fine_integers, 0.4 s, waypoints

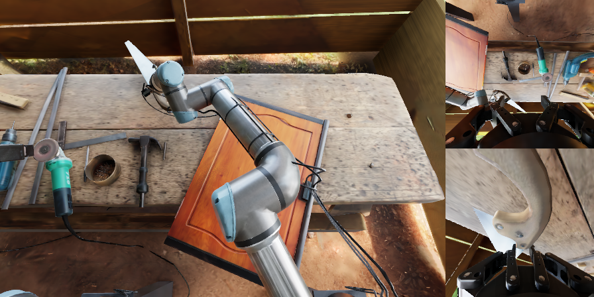R 827 287 88, 49 45 -75, -68 73 0, 35. L 371 419 422, 49 -2 -87, 0 100 -2, 88. Camera 178 -1 814, 44 0 -90, -1 -100 0
82719,28708,8762,-8993,22704,3360,3486,37093,41899,42250,-32,26248,-271,8759

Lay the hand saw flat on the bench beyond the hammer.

81148,31397,8383,-9130,22600,3465,1,37094,41900,42251,-32,26248,-271,8760
